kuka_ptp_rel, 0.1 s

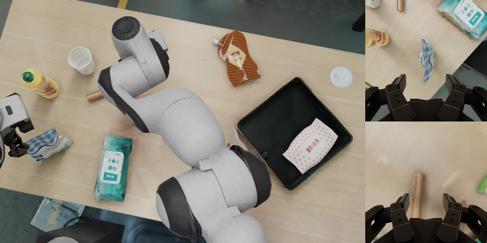R joints 26 60 12 -74 -16 130 48, 604 159 102, -2 -4 -100, -77 -63 4, 56. L joints 19 -18 9 -163 5 144 30, 318 414 273, 0 0 -100, -78 -63 0, 66. Camera 258 -43 1300, 18 4 -98, 22 -98 0

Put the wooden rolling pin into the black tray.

R: PTP_REL {A1 0.57, A2 0.40, A3 -0.02, A4 0.37, A5 -0.01, A6 0.40, A7 1.03}
R: GRIP(55.7)
